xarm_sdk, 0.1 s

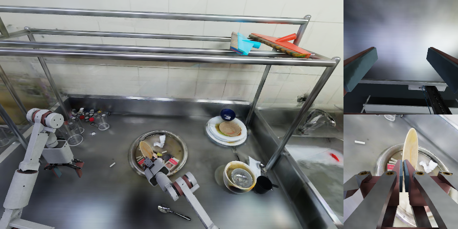R 642 103 106, 79 38 -47, 58 -72 38, 3. L 526 411 135, 1 0 -100, 4 -100 0, 78. Base. Camera 111 -3 760, 81 -1 -58, 0 -100 2
right.set_servo_cartesian([641.6, 103.3, 105.7, 140.8, -52.6, 71.5])
right.set_gripper_position(28)
left.set_servo_cartesian([525.7, 411.5, 135.3, -179.8, -0.4, 2.2])
left.set_gripper_position(850)
base.move(0.0, 0.0, 0.0)

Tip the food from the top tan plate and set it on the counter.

right.set_servo_cartesian([641.1, 108.3, 114.6, 145.8, -54.9, 65.5])
right.set_gripper_position(0)
left.set_servo_cartesian([525.6, 411.5, 135.2, -179.9, -0.3, 2.1])
base.move(-0.2, -0.2, 0.0)
